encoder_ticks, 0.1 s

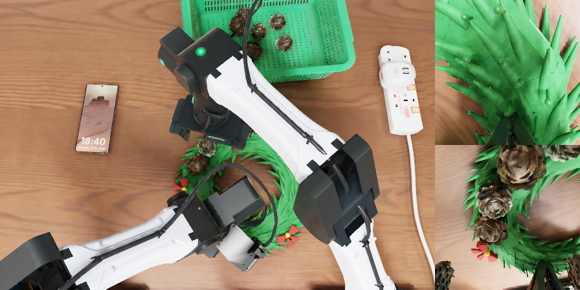R joints 41 128 122 -89 -7 55, 298 32 126, -17 2 -99, -25 -97 3, 84. L joints -59 87 44 -32 -1 74, 158 7 45, 14 -21 -97, -73 64 -24, 0. Camera 34 30 899, 32 -1 -95, 0 -100 1
2520,3507,3432,1036,1967,2672,84,1377,3040,2553,1688,2038,2895,0

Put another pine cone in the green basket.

2550,3528,3389,1101,1922,2756,84,1379,3069,2529,1680,2039,2891,0
